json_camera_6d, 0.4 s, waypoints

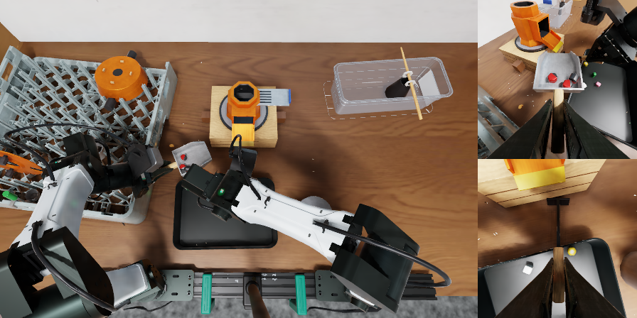R 6 65 739, 13 -9 99, 97 21 -11, 14. L -177 22 701, 77 -15 63, 41 86 -30, 14. Camera 789, 0 -33 -94
{"right": {"position": [0.006, 0.065, 0.739], "rotation": [0.199, -0.973, -0.118, 0.971, 0.212, -0.111], "gripper": 0.014}, "left": {"position": [-0.177, 0.022, 0.701], "rotation": [0.495, -0.487, -0.720, 0.410, 0.861, -0.301], "gripper": 0.014}}

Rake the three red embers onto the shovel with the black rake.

{"right": {"position": [0.002, 0.044, 0.691], "rotation": [0.157, -0.981, -0.111, 0.986, 0.161, -0.031], "gripper": 0.000}, "left": {"position": [-0.177, 0.022, 0.701], "rotation": [0.494, -0.487, -0.721, 0.410, 0.861, -0.301], "gripper": 0.000}}
